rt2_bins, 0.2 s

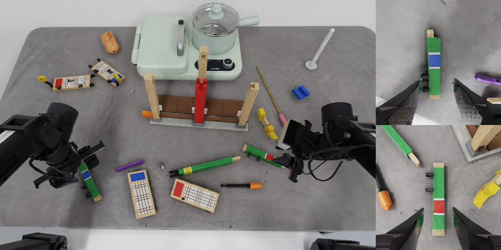R 271 -245 53, 21 46 -86, 90 -43 0, 39. L 205 278 60, 0 -3 -100, 58 -81 3, 41. Camera -2 -1 702, 49 1 -87, 1 -100 0

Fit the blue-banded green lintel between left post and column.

0 128 128 128 128 128 128 145 129 129 122 129 127 128 138
